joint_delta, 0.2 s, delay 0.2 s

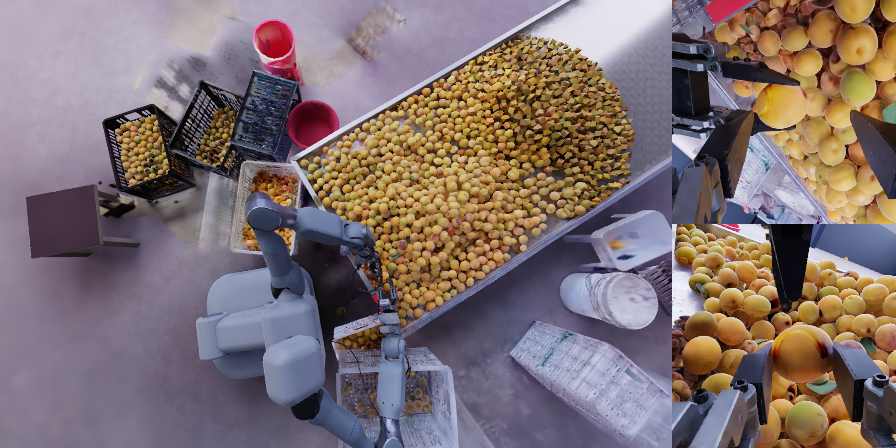R joints -151 -48 99 111 53 12 -8, 407 158 146, 12 97 -23, 90 -1 44, 36. L joints 58 41 -19 -126 29 -33 -5, 391 190 167, 36 -54 -76, 18 84 -52, 63. Camera 197 291 1417, 3 11 -99, 98 -18 1

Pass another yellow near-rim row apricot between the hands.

R581691482628540411444495 L373612641469512450507501
